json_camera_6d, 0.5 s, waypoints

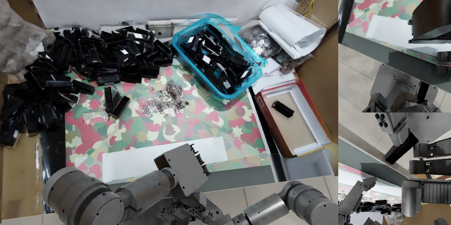R 57 293 613, -36 -27 89, 93 -11 35, 17, tips -59 -76 128, -63 -103 127, -35 -108 115, -6 -90 64. L 5 200 556, -48 71 52, 29 -43 86, 121, tips -61 50 146, -92 187 128, -69 212 123, -11 105 33. Camera 655, 13 -36 -92
{"right": {"position": [0.057, 0.293, 0.613], "rotation": [-0.002, -0.957, -0.290, 0.932, -0.107, 0.347], "gripper": 0.017, "thumb": [-0.059, -0.076, 0.128], "index": [-0.063, -0.103, 0.127], "middle": [-0.035, -0.108, 0.115], "ring": [-0.006, -0.090, 0.064]}, "left": {"position": [0.005, 0.200, 0.556], "rotation": [-0.829, -0.560, -0.003, 0.288, -0.430, 0.856], "gripper": 0.121, "thumb": [-0.061, 0.050, 0.146], "index": [-0.092, 0.187, 0.128], "middle": [-0.069, 0.212, 0.123], "ring": [-0.011, 0.105, 0.033]}}

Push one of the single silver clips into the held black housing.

{"right": {"position": [0.057, 0.294, 0.613], "rotation": [0.005, -0.955, -0.295, 0.932, -0.102, 0.348], "gripper": 0.015, "thumb": [-0.059, -0.076, 0.128], "index": [-0.063, -0.102, 0.126], "middle": [-0.035, -0.107, 0.115], "ring": [-0.006, -0.090, 0.064]}, "left": {"position": [0.013, 0.241, 0.538], "rotation": [-0.779, -0.627, -0.001, 0.304, -0.379, 0.874], "gripper": 0.124, "thumb": [-0.061, 0.051, 0.146], "index": [-0.091, 0.186, 0.128], "middle": [-0.069, 0.211, 0.123], "ring": [-0.011, 0.105, 0.032]}}
